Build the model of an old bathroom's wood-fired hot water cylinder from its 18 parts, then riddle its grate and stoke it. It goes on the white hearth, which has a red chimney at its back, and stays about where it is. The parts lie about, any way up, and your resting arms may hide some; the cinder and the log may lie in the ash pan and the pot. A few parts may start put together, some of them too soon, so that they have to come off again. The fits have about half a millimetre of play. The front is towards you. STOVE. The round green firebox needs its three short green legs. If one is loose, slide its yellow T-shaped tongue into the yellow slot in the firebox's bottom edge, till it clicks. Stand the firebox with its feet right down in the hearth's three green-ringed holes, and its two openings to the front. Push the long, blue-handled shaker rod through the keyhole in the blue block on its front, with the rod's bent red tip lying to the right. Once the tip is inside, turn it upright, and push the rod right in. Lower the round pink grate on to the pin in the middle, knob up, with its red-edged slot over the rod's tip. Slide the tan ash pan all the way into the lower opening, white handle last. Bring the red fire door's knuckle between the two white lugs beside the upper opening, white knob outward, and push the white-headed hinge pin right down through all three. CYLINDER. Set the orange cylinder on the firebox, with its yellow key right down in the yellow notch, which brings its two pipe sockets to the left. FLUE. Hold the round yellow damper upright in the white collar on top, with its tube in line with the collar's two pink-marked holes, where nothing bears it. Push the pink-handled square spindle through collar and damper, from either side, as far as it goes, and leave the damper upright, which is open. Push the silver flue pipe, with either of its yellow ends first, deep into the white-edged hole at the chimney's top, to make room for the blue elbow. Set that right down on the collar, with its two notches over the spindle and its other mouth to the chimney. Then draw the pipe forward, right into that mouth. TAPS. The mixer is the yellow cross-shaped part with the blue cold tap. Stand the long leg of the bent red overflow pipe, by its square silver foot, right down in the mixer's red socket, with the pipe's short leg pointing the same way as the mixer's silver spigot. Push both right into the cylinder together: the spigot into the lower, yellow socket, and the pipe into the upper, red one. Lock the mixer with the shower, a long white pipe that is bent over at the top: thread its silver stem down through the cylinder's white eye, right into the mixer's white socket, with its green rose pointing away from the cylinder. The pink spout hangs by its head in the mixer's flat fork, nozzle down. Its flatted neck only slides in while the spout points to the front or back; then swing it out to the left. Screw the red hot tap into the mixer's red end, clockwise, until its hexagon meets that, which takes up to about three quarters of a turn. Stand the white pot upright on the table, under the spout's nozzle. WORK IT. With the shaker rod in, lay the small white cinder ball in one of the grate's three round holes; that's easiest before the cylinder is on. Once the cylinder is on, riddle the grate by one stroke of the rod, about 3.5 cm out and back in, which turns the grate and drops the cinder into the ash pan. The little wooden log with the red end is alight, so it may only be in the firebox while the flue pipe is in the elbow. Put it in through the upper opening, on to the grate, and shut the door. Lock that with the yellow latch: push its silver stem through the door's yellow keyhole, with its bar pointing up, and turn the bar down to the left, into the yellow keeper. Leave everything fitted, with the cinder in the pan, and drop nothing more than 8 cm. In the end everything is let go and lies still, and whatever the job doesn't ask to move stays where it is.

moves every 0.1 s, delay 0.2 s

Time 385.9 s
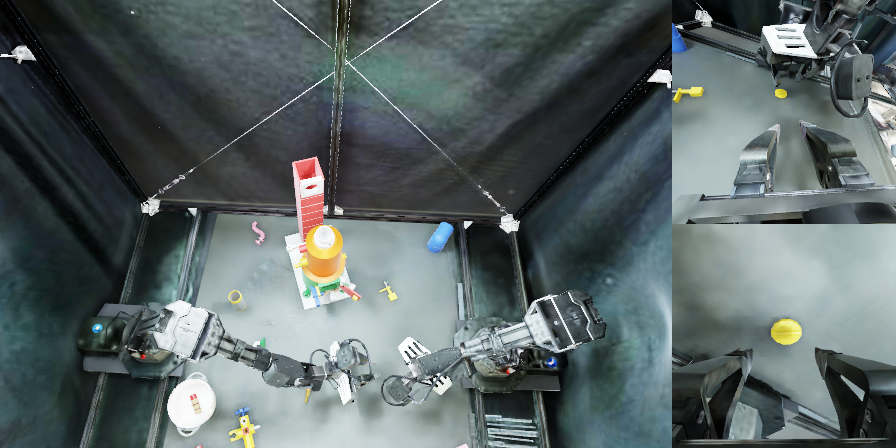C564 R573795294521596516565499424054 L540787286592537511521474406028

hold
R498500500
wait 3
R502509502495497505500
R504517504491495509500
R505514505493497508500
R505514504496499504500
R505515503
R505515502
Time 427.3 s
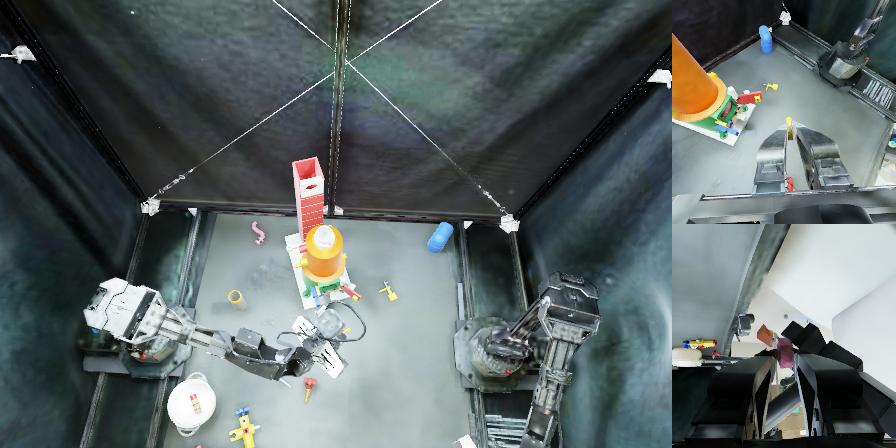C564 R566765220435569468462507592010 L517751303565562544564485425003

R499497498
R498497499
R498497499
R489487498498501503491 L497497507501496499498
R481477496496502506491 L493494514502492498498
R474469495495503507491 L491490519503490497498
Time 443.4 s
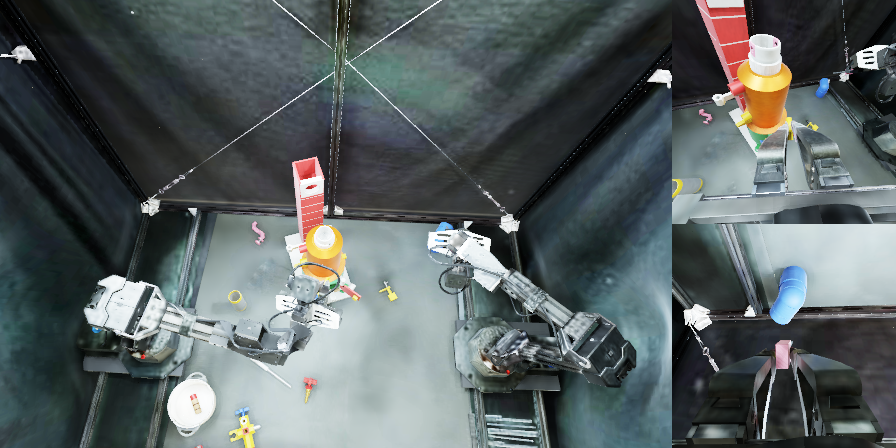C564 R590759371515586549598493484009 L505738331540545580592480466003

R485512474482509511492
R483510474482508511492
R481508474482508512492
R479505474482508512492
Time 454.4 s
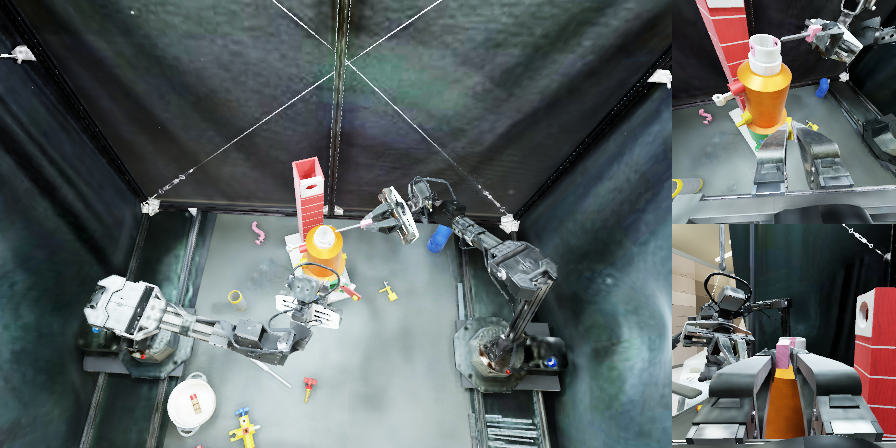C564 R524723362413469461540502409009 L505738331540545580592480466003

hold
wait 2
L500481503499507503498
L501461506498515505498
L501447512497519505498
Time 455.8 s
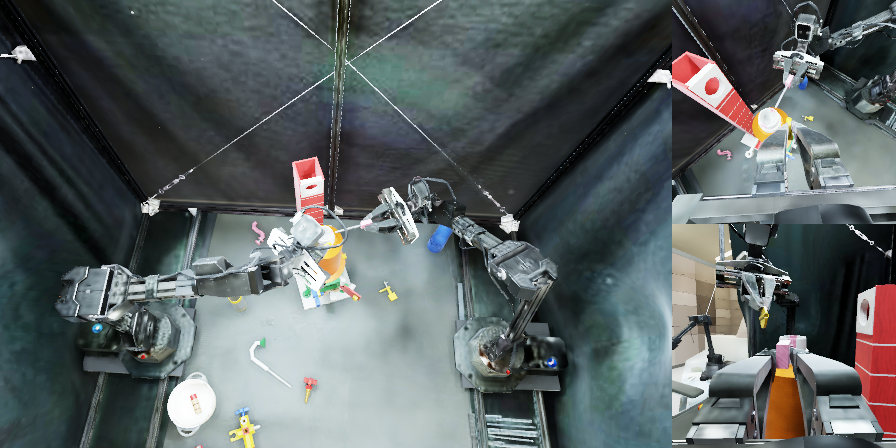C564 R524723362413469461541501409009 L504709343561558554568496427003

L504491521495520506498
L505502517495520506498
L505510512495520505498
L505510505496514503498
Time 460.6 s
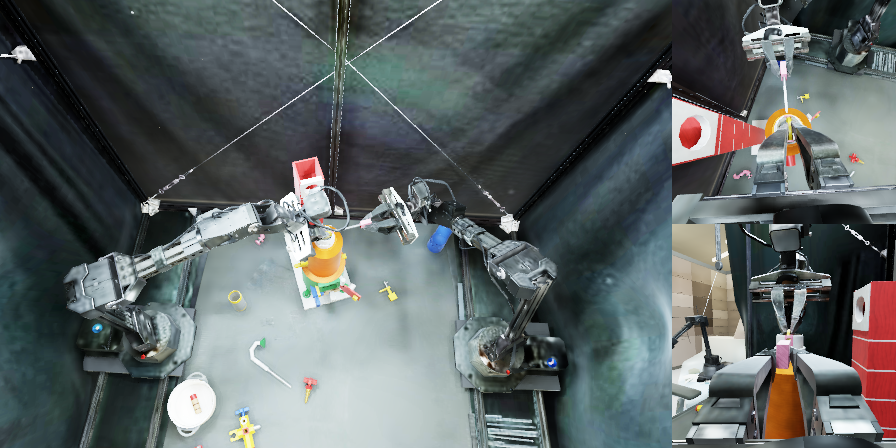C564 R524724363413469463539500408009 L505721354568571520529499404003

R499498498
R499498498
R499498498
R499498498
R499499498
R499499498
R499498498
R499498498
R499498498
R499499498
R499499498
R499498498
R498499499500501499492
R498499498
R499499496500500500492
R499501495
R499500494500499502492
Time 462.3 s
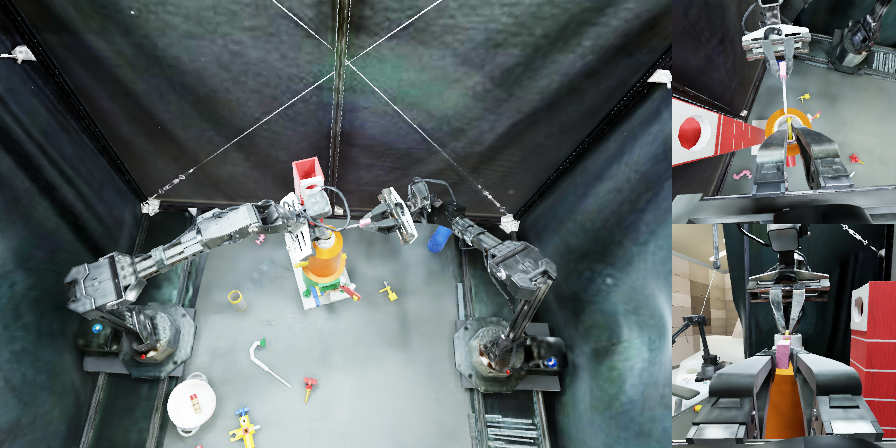C564 R524724363412469463538500408009 L505721354568571520529499404003

R500498495
R501497498502499501492
R500497499
R500498499
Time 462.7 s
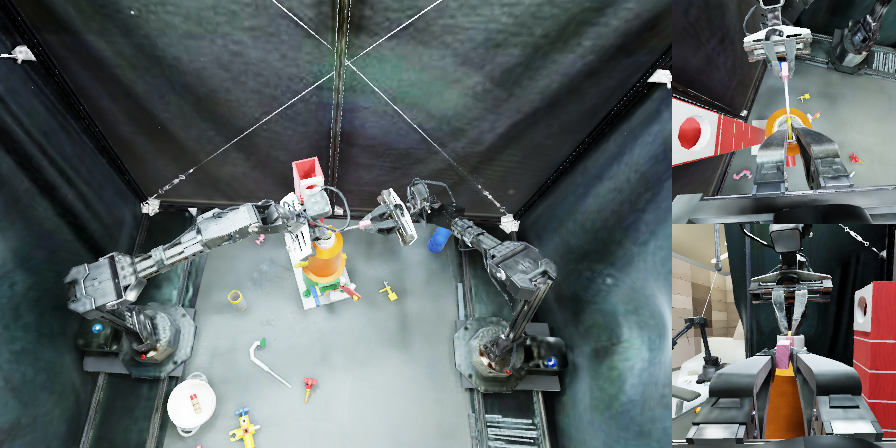C564 R523724362413468463539500408009 L505721354568571520529499404003

R500497499
R500497500
R500497500
R500498499
R500497500
R500497499
R500497499
R500497499
R500497499
R500498499
R500497499
R498496500
R496496501
R497496500
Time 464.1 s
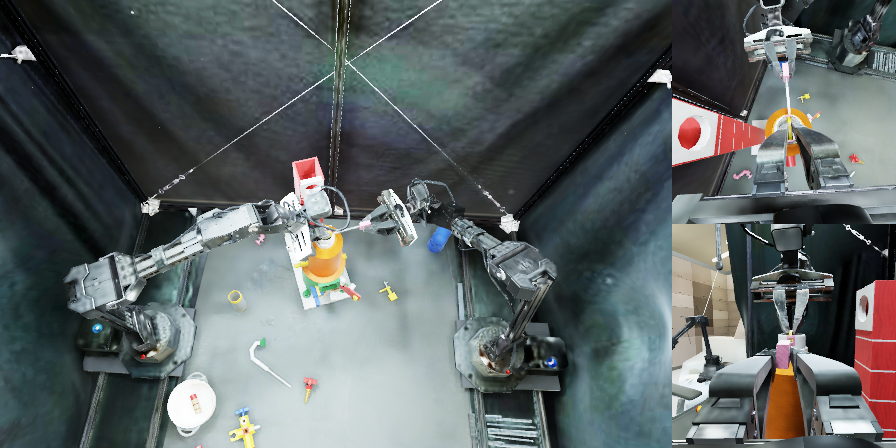C564 R523724362413469462540500408009 L505721354567571520529499404003

R499498499
hold
hold
hold
R500498500
hold
hold
hold
R499498499
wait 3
R499498501500501499492
R499498501
R499499500
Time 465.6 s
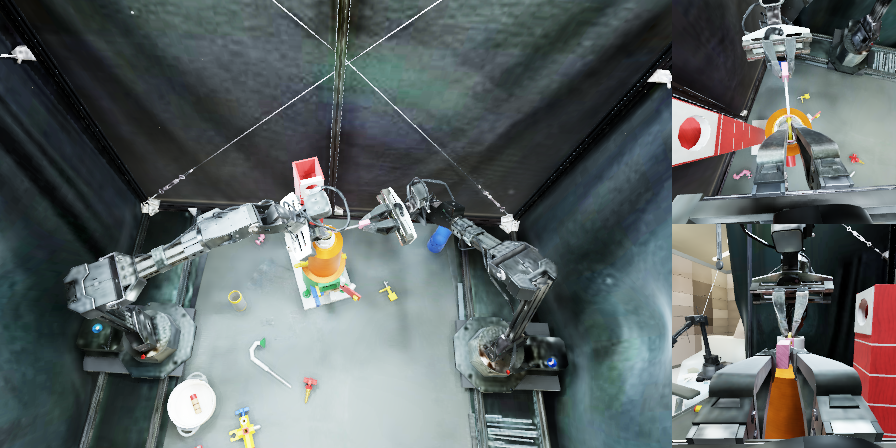C564 R523723362413469462539502408009 L505721354567571520529499404003

R500501500
hold
R501502500
R500503500499500500492
R501503500
R500505499
R500505498
R500504499
R500502499
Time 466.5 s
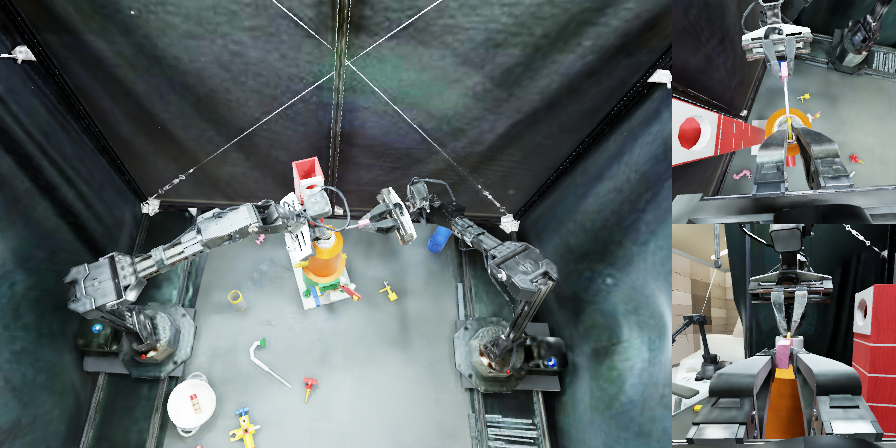C564 R523723363412470463539502408009 L505721354567571520529499404003

R500502500
R501502499
R500502499
R500503499
R500502499
R501503499
R500502499
R501503499
R500503499
R500502499
R500502499
R500503499
R501503499
R501503499
R500502499
R498499500500500500492 L500497500
R497497500500501499492 L500496500
R497497499 L500497500
R497497499 L501500499
R497500499 L500501500
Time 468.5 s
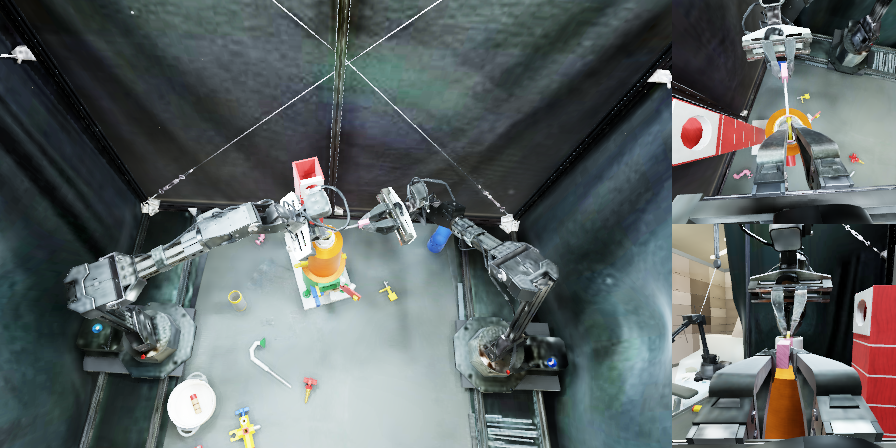C564 R523723363412470463538501408009 L505721354567571520529499404003

R497500498 L500502500
R497501497
R497502496
R496503495499499500492
R495505495
R495505495
R495504495
R496502495500498500492
R496502495
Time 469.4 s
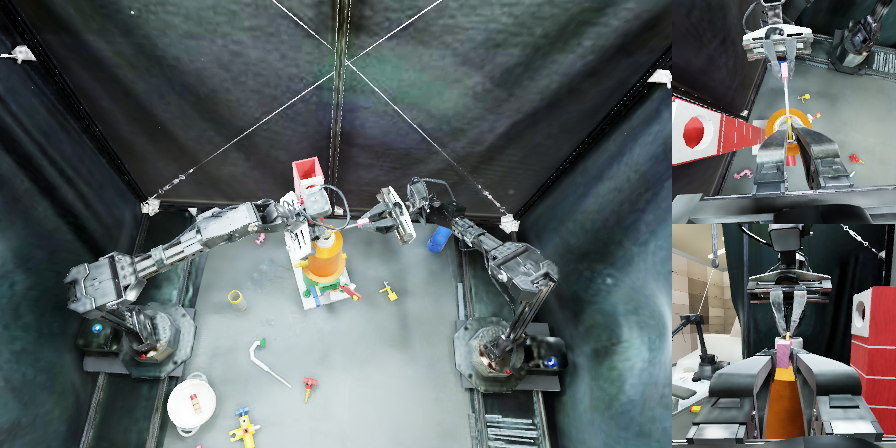C564 R522722363412470464538502407009 L505721354567571520530499404003

R495503495
R495503496
R496503496
R495503496
R495503496
R495503496
R495504495
R495504495
R495504495
R495503495
R496503496
R496503495
R496503495
R497500497500500499492
R498499498
R498500498
R498501498
R498501497
R498502496
R497503496
R497504496
R497505496499499499492
R497505494
R496506494
R496508495
R496508494498498500492
R496509493
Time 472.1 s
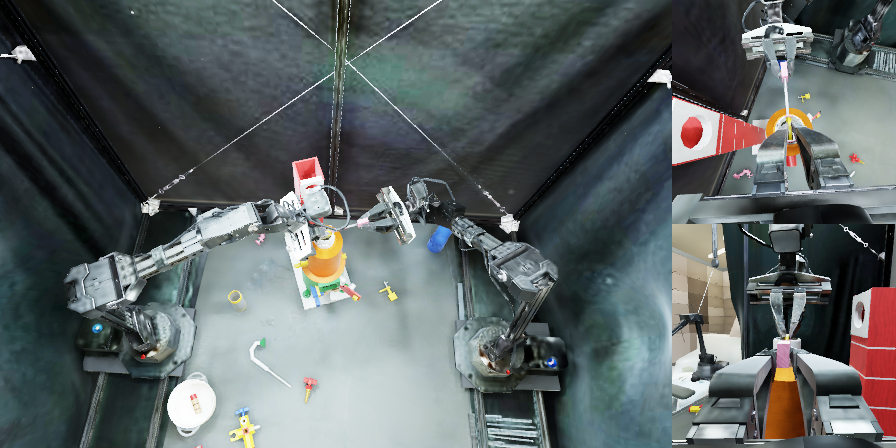C564 R522722363412470464537502407009 L505721354567571520530499404003

R497507494
R497505495
R497505494
R497506495
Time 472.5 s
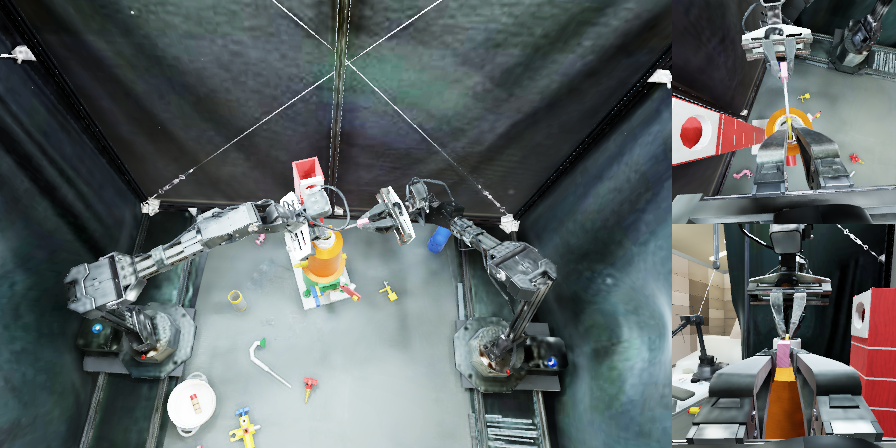C564 R522723363412468464537503407009 L505721354567571520530499404003

R497505494
R497505494
R497506495
R497505495
R497505494
R497505495
R497505495
R497505495
R497506494
R497505495
R497505494
R497505495
R497505494
R498501496500500498492
R498496496
R499497497
R498500495
R498502495
R498504494
R498505494
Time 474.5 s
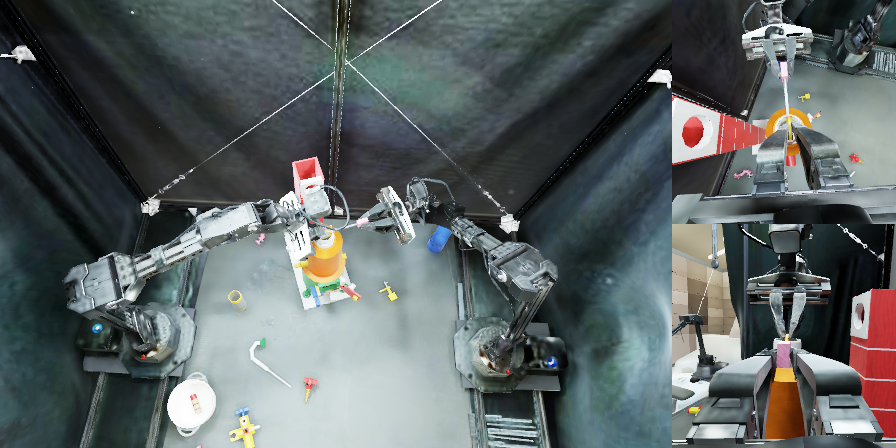C564 R522722363412469464537503407009 L504721354567571520530499404003

R498505494
R498506493498498499492
R498507492498498498492
R497508491498498498492
R497508491498498498492
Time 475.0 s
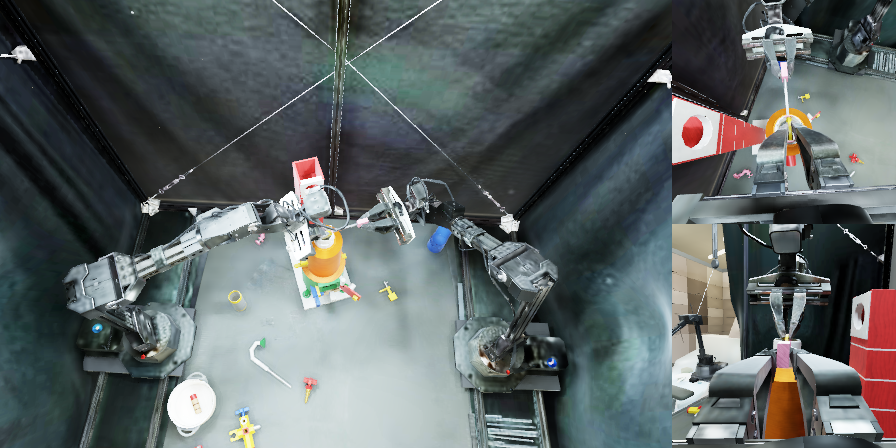C564 R522722363412469464537503407009 L505721354567571520530499404003

R497508491
R497509490499497498492
R497507491
R497504493500498498492
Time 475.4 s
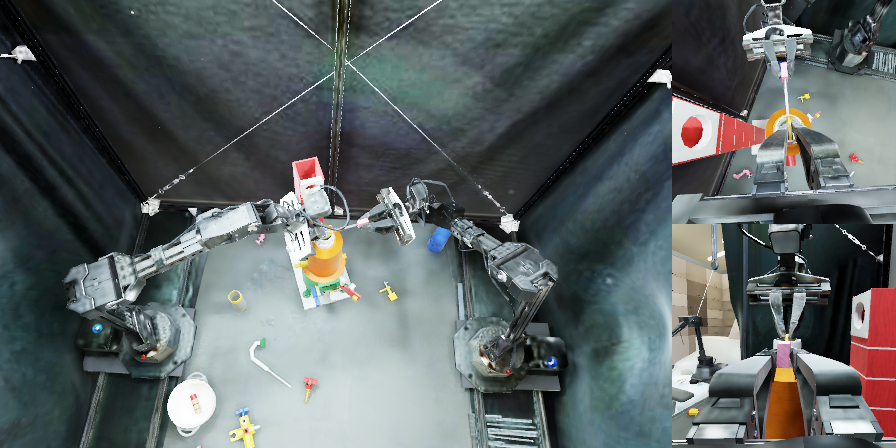C564 R522722363412468465537502407009 L505721354567571520529499404003

R497504492
R497504492
R497504492
R497504492
R498504493
R497505493
R498504493
R498504492
R498504492
R497505492
R498504493
R497505492
R497504492
R498504493
R498504493500498499509
R498504493
R497504493
R497504492
R497504493
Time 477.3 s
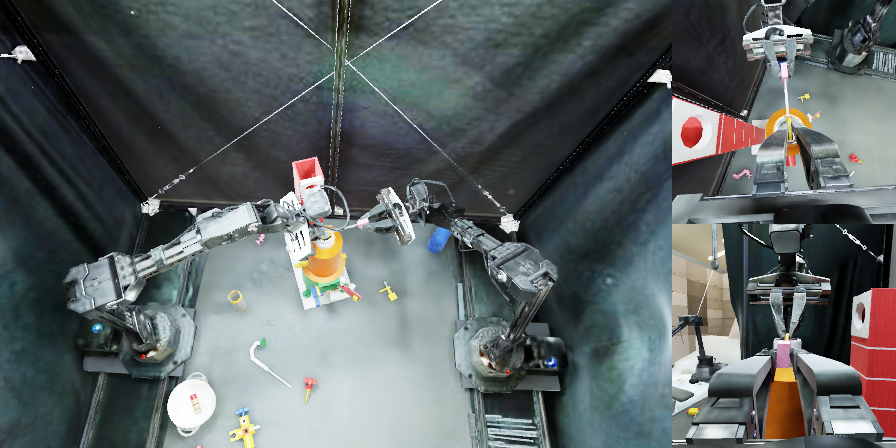C564 R522722363412468464537503407009 L505721354567571520529499404003

R498499495500499499500
R497495497501500499500
R497498497500500499500
R497502496
R497504495
R497505494499498498500
R497506493499498498500
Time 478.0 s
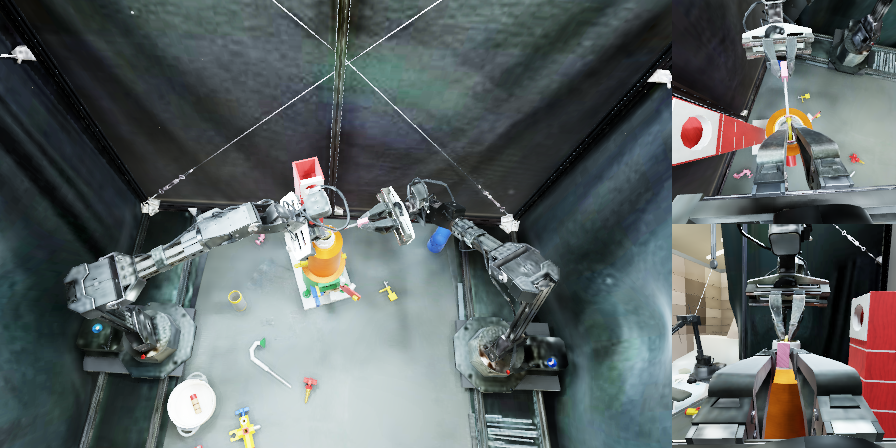C564 R522722363412468465536503407009 L505721354567571520529499404003

R497505493499498498500
R497507492498498498500
R497507492498498498500
R497507492498498498500
R496508491499497498500
R496508490498497498500
R496509490498497498500
R496510490498497498500
R495510489499497498500
R496507489499497498500
R496505491499497498500
R496505490499497498500
R496505491499497498500
R496505490499497498500
R496505491499497498500
R496505490499497498500
R496505491499497498500
R496505491499497498500
R496505490499497498500
R496505491499497498500
R496505491499497498500
R496505490499497498500
R496505491499497498500
R496505491499497498500
R496505491499497498500
R496505491499497498500
R496505491499498498500
R496505491499497498500
R496505490499497498500
R496505491499497498500
R496505491499497498500
R496505491499497498500 L500497501
R496505491499498498500 L500495502
R496505491499497498500 L500497501
R497505492499497498500 L500500500
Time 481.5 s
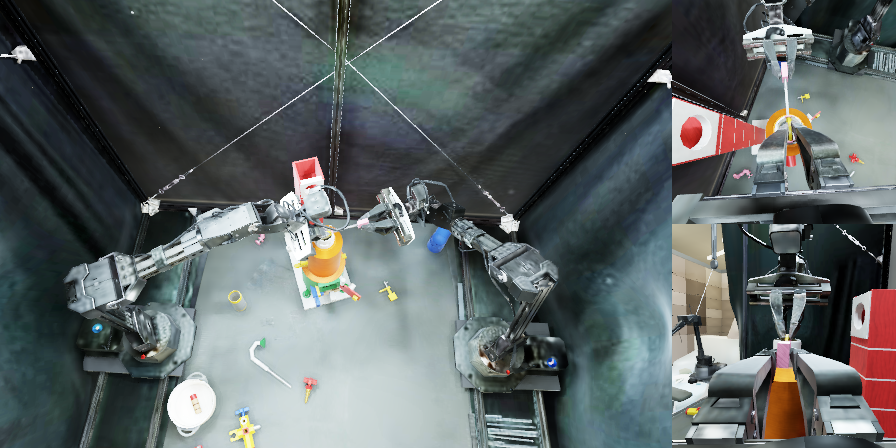C564 R522722363412468465536503407009 L505721354567571520529499404003

R497504491499497499500
R496505492499498498500
R496505492
R497504492499497498500
R497505492499498498500
R497505492499498498500
R497504492
R496504491499497499500
R497504492
R496504491499497498500
R497505492
R497505492
R496505491499497499500
R497504492
R497505492
R496504492
R496505493 L500500500500499500498
R496505492 L501499500500497500498
R496505492 L500500501
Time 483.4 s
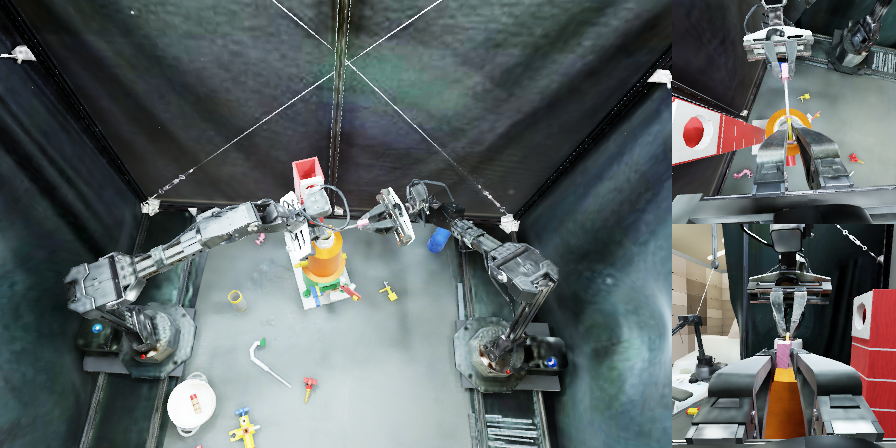C564 R522722362412468465536503407009 L505720354567571520530499404003

R496505492499498498500
R497505492499498498500
R497505492499498498500
R497505492
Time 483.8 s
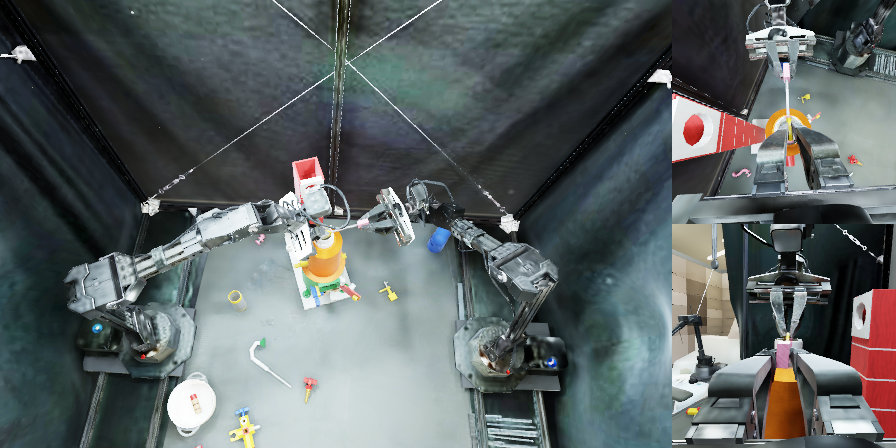C564 R522722362412468465536503407009 L505720354567571522532499405004

R497505492499498498500
R497505492
R497504492499497498500
R496504491499497498500
R496505491499498498500
R497504491
R497504492
R497504492499497499500
R497504492499497499500
R497504491
R498501497500499498500
R500498501
R501497502501500499500
R501498501
R502501502500499499500
R503502502 L500502499
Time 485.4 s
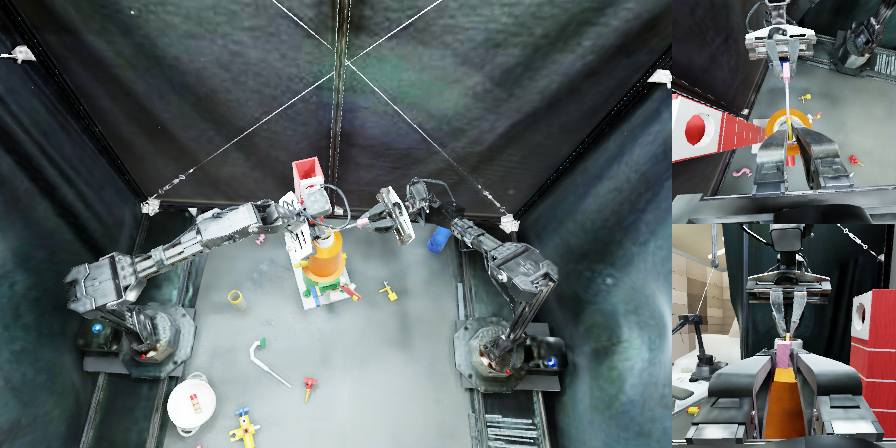C564 R522722363412469464537503407009 L505720355567571522532499405003

R503504501 L500504499500501501498
R504505502499498499500 L499504499
R504505503 L498502500500501500498
R505505504 L499502499
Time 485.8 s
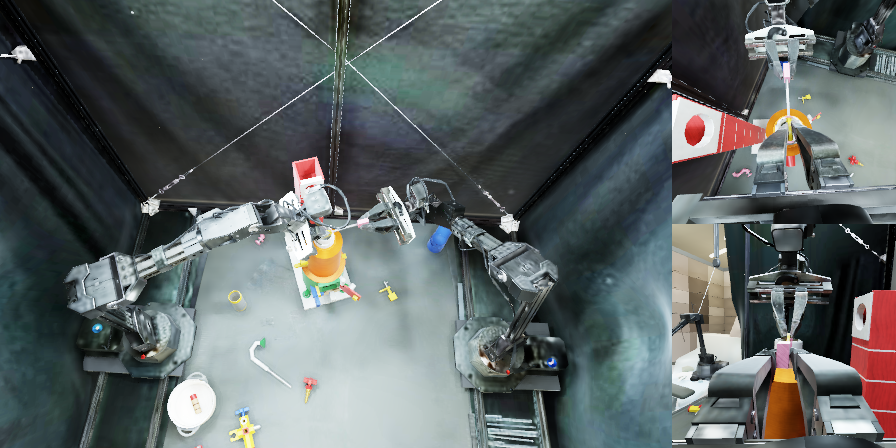C564 R522722362412469463538504407009 L505720354567571522532499405003

R505506504498499499500 L499502499
R505506505 L498504499
R506507506498499499500 L498503500
R505504504 L498504499
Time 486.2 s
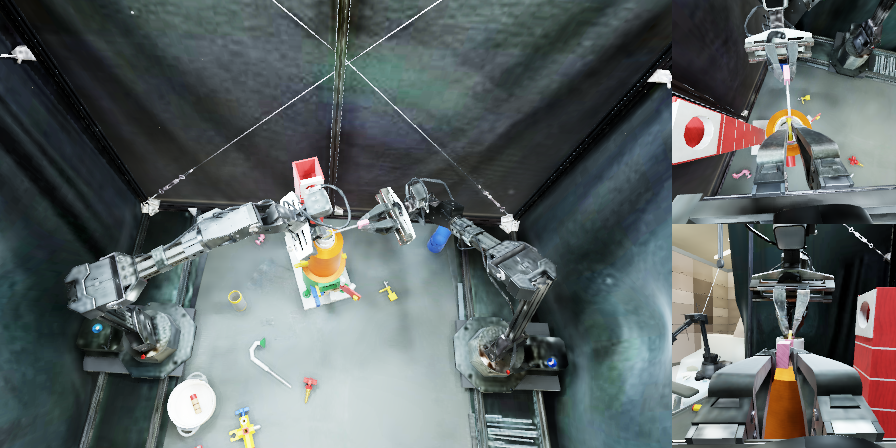C564 R522723362413469461540503408010 L505720354567571522531499405004

R505503503 L498504499
R505503503 L498503499
R505503503 L498503499
R504502504 L498504499
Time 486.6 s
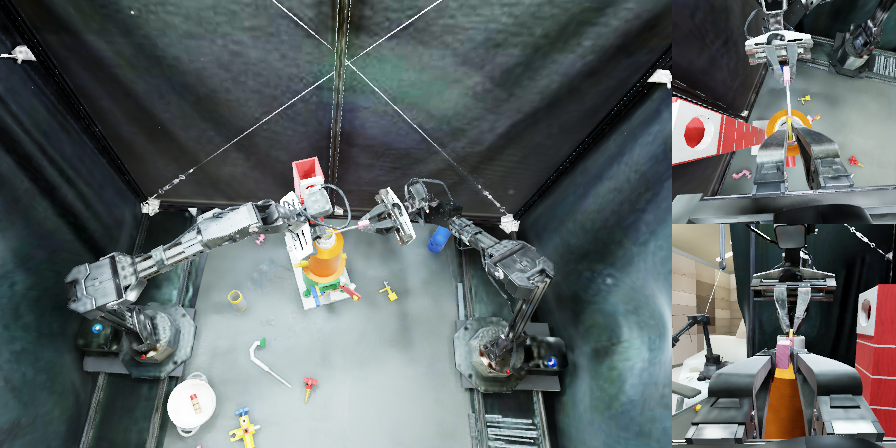C564 R522724362414468461541503409010 L505720354568570522531499405004

R505502505 L498503499
R504502503 L498503499
R504502504 L498502499
R504502504 L498503499
R505501504 L498503499
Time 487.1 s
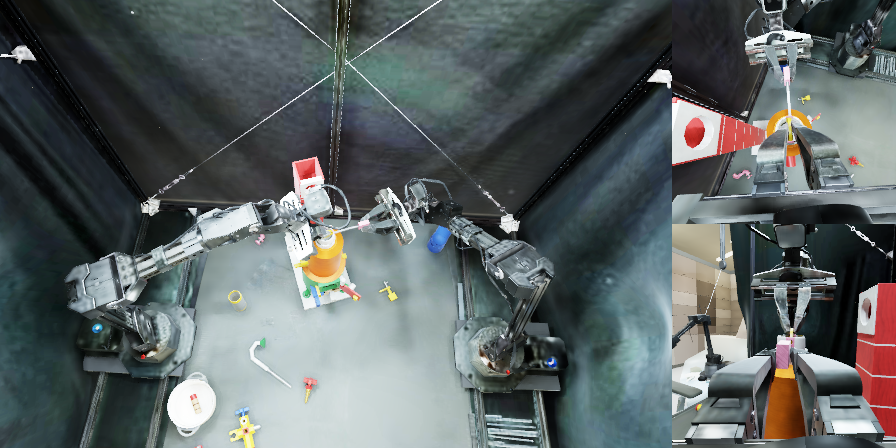C564 R523724362414469460541502409010 L505720354568570522531499405004

R504502504 L498503499
R504502504 L498503499
R504502504 L498503499
R504502504 L498503499
R504502504 L499502499
R504501504 L499501500
R503501504
R503501503
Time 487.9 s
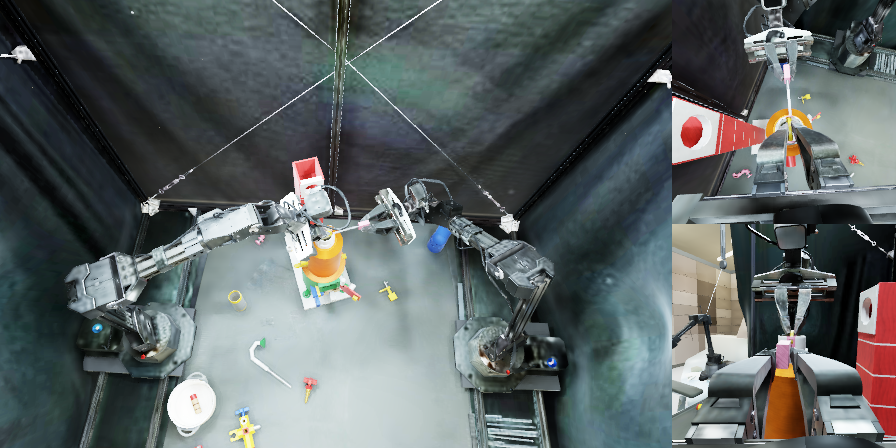C564 R523724362414469460541502409010 L505721354567571521531499405004

R502501503
R502501503
R502501502
R502501503
R502501503
R502501503
R502501502
R502501502
R502501502
R502501502
R502501502
R500500501 L500498499
R498498500
R498499500 L500498500
R498499499
R498499499
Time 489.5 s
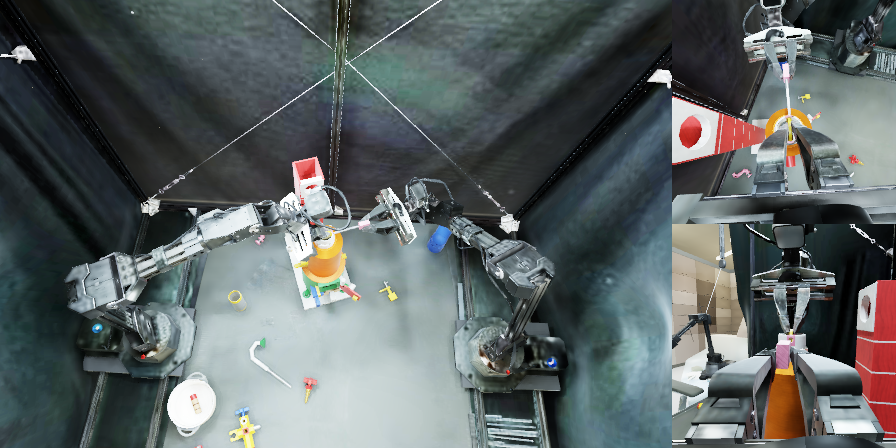C564 R523724362413469461541501409010 L505721354567571521531499405004

R498500500 L499498500
R499499500
R499497501501501501500
R499497500
R499497500
R499497500
R499497500
R499497499
R499498499
R499498499
R499498499
R499498500
hold
R499498499
hold
R500498500
R499498499500500500500
R498498498
R498499498
R499499497
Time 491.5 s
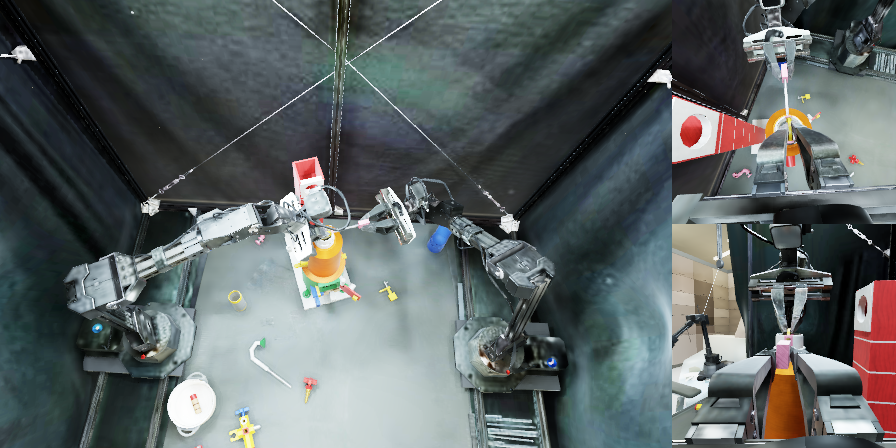C564 R523724363413469462540501408010 L505721354567571521531499405004

R498499497
R496499496
R495498496
R494496496501500501500
R496496495
R497496494
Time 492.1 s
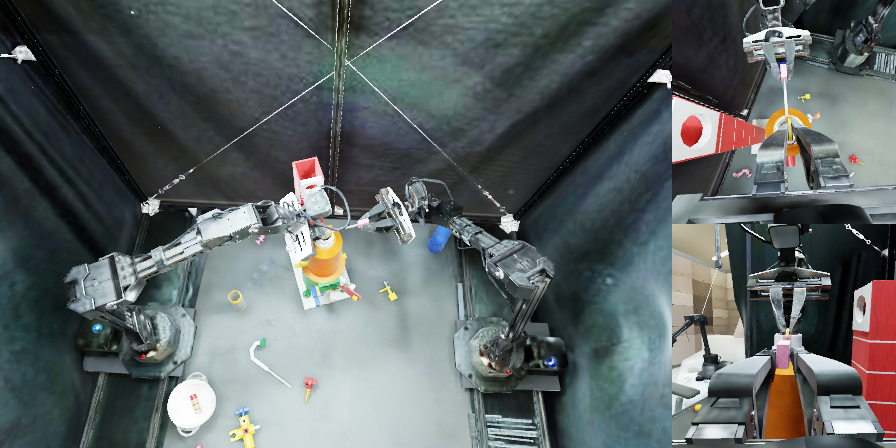C564 R522724363413469462539501408010 L505721354567571521531499405004

R497497494
R498498494
R498498494
R497498494
R497498494
R497498494
R497498494
R497498494
R497499495
R498500495
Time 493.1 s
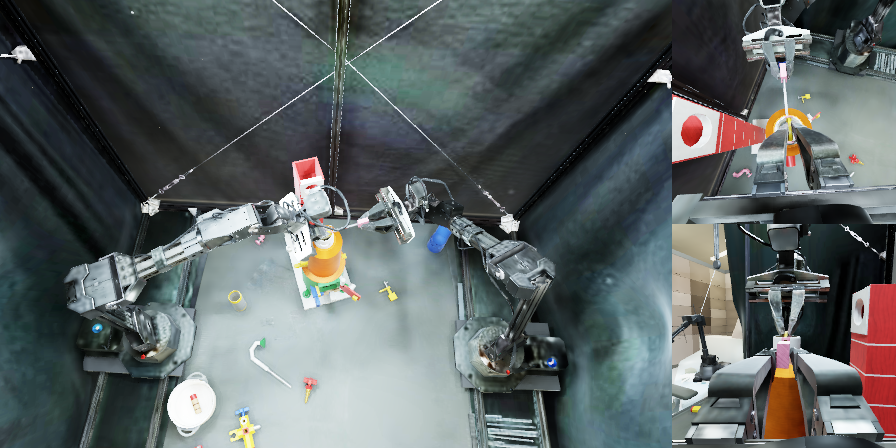C564 R522723363413469463538502408010 L505721354567571521531499405004

R497500495
R497500495
R498500495
R498500496
R497500495
R497500494
R497500495
R498500495
R498500495
R499499498
R500498500500500499500
R501500500 L501494501
R502501500 L501488501
R503504499500498500500 L502484501
R504505499 L503482500
R502502499 L502479500500500498498
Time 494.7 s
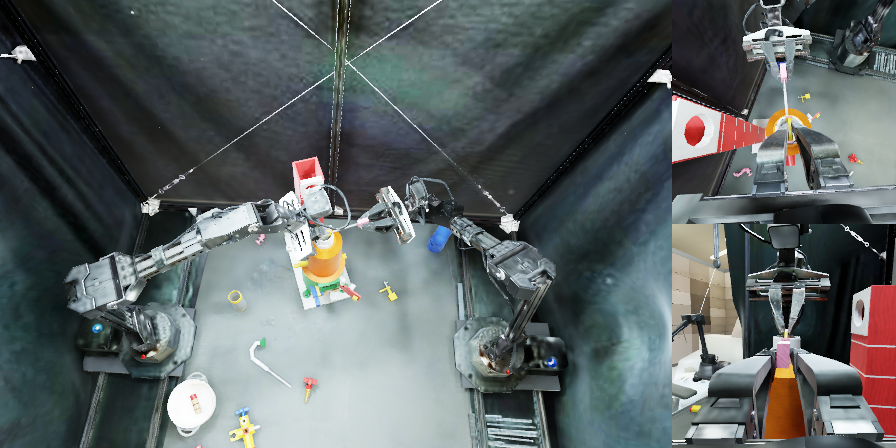C564 R522723363413469463539502408010 L505720354567572521531499405004

R501501501 L500482499
L493489490499500493498
L487495481498500488498
R501501501 L484498475499500483498
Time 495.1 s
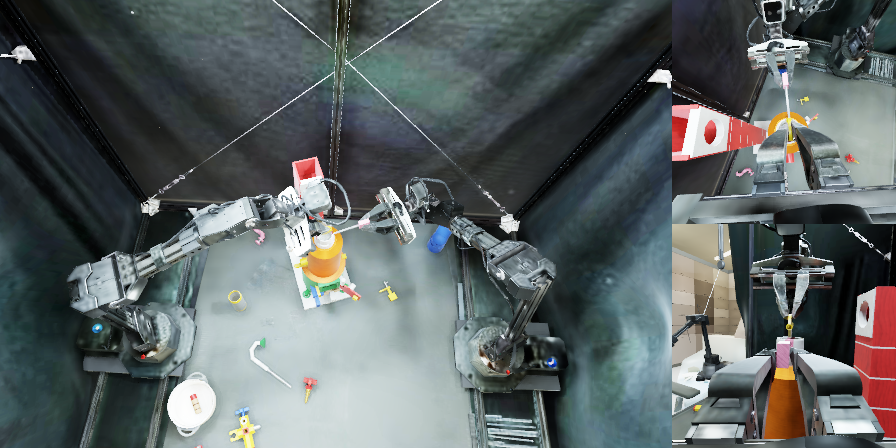C564 R523723362413469461540503408010 L505714354568570521531499405004

L484501473499501482498
L487507473499501483498
L490510477499501486498
L494511480499501489498
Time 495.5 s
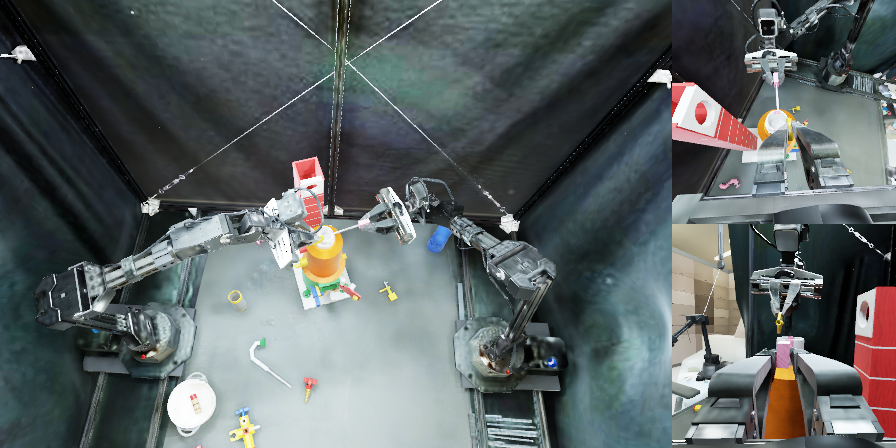C564 R523723362413469461540503408010 L499713347581555520530491405004

L495511484499501491498
L496510486499501493498
L498509488499501495498
L498508490499501496498
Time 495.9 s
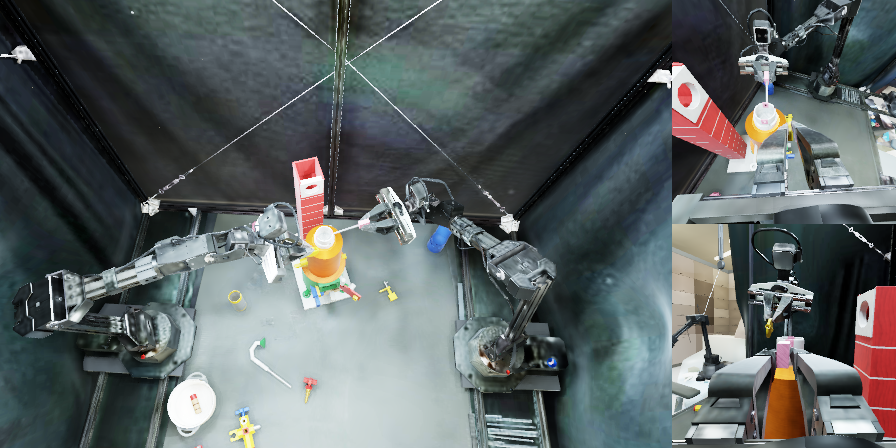C564 R523723362413469461540503408010 L496715341588543519528485405004

L499508491499501496498
L498508491499501496498
L499507492
L501506495
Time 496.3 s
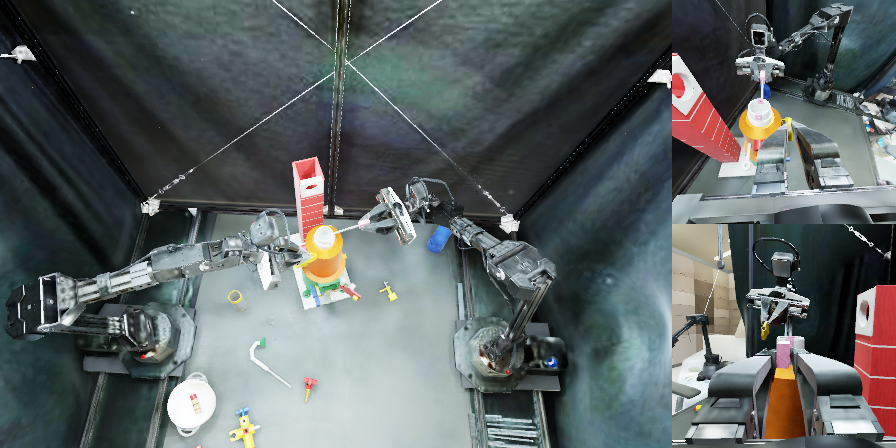C564 R523723362413469461540502408010 L495716338591537519527482405004

L502504498
L502504499
L501505499
L501504499
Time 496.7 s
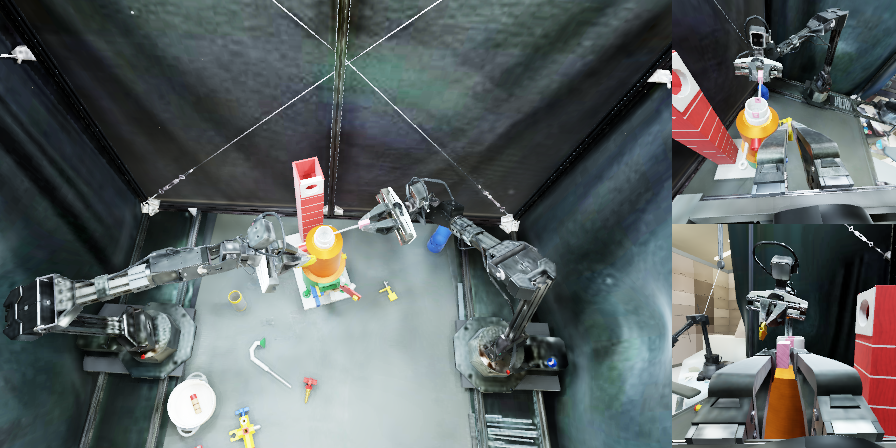C564 R523723362413469461540502408010 L494717337592535518526481405004

L502503500
L502504499
L502504499
L502504499
L502505500
L501504500
L502504499
L501504499
L501504500
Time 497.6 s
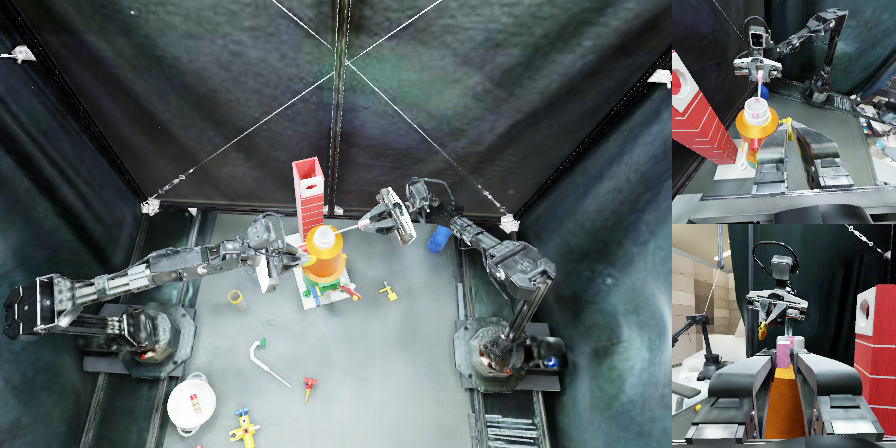C564 R523723362413469461540502408010 L494717337592535518526481405004

L502504499
L501504500
R500498500 L501504500
R500496500500502499500 L501504499
R500498501 L501504500
R501500500500503500500 L502505499
R500502499 L501505500
R500502499 L501504500
R500501499501502501500 L501504499
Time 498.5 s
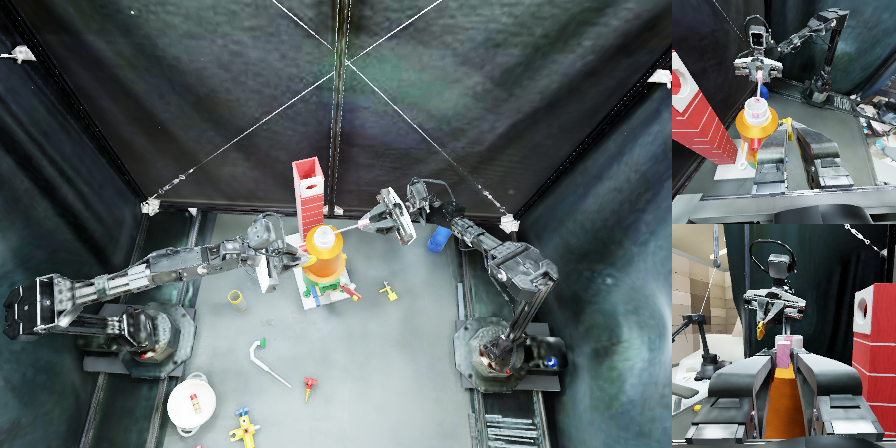C564 R523723362412470463538501408010 L494717337592535518526481405004

R500502499 L501504500
R500503499500502501500 L501504499
R500503498 L501504500
R500500499 L502505500
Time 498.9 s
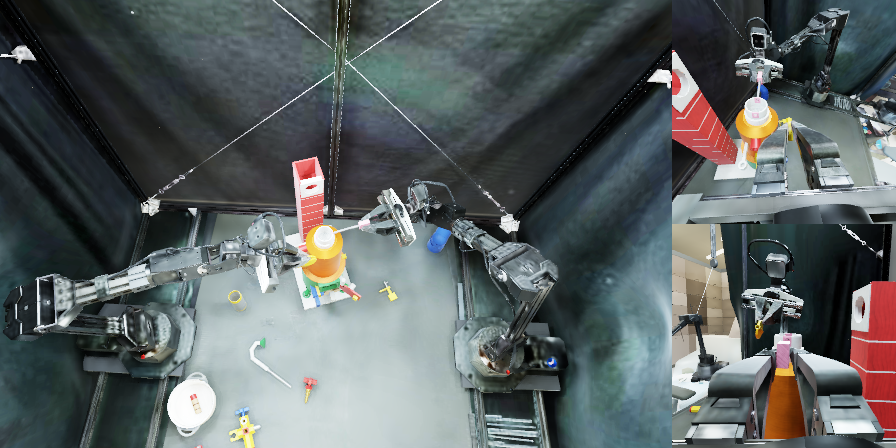C564 R523724363411469465536501407010 L494717337592535518526481405004

R500498499 L501504500
R500498500 L501504500
L501504499
L501504500
L501503500
L501505500
R500498500 L501504499
L501504500
R500498499 L501504500
L501504500
L501504500
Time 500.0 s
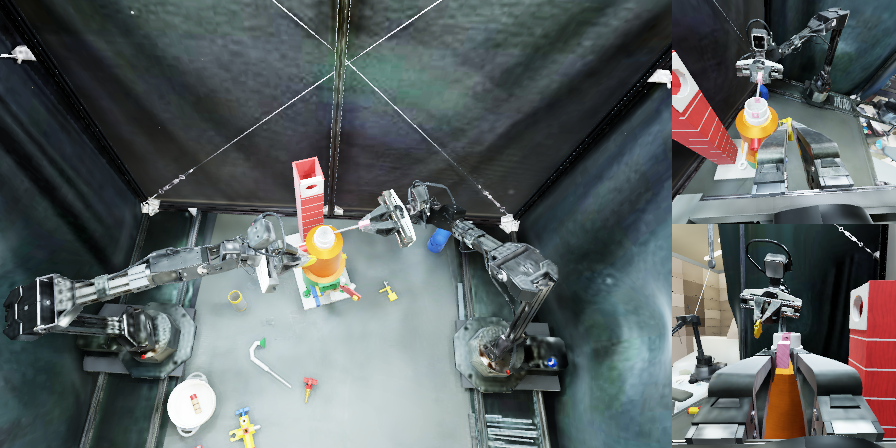C564 R523724363411469466535501406010 L494717337592535518526481405004

L501504500
L501504500
L502504500
R499498500 L501504500
R499497500500501499500 L501504500
R499498500 L502504499
R499501499500500500500 L502504499
R499503498 L501503500
R499504498 L502504500
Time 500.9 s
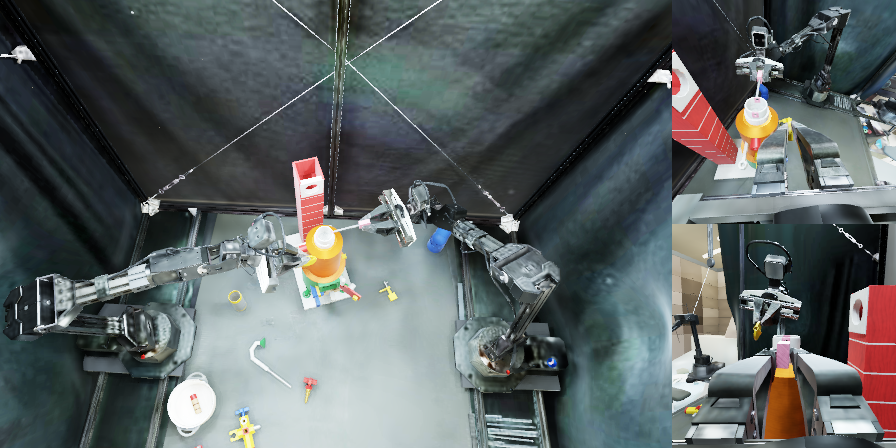C564 R523723363411469467534502406010 L494717337592535518526481405004

R500503500 L502504500
R500501501499500500500 L502504499
R500501501 L502504499
R501502501 L502504499
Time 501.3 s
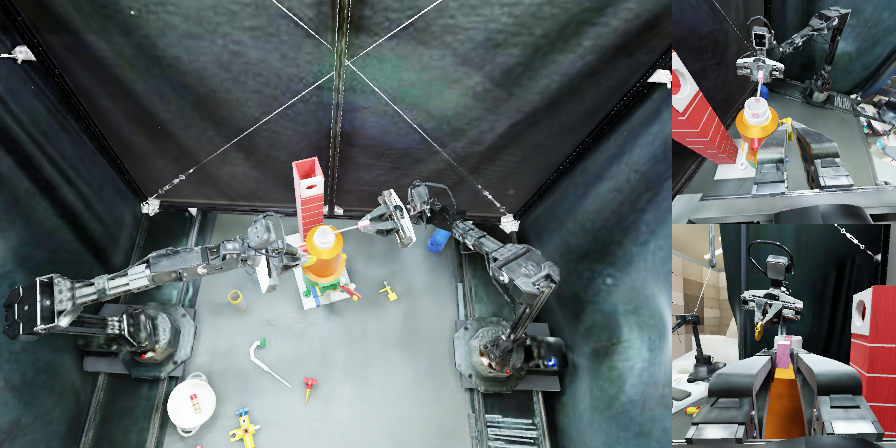C564 R523723362411469466535502406010 L494717337592535518526481405004

R500502500 L502504500
R500502500 L502504500
R500502500 L502504499
R500502500 L501504500
R500502500 L502504500
R500502500 L502504499
R501502501 L502504500
L502504500
L502504500
L501503499
L501504500
R499499501 L502504500
R497497501500501499500 L502504500
R497497500 L502504499
R498498499 L501504500
